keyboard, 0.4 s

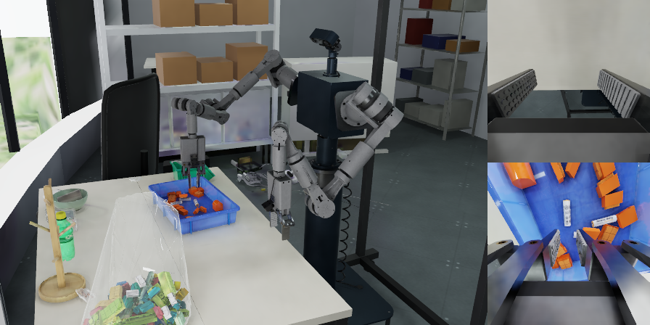R -203 753 1813, -1 100 0, -97 -1 -24, 24. L 113 733 1360, 3 100 1, -35 0 94, 81. Camera 837, 0 34 94, 100 0 0

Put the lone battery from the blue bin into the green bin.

R> d11 f36 s27 q1 z2
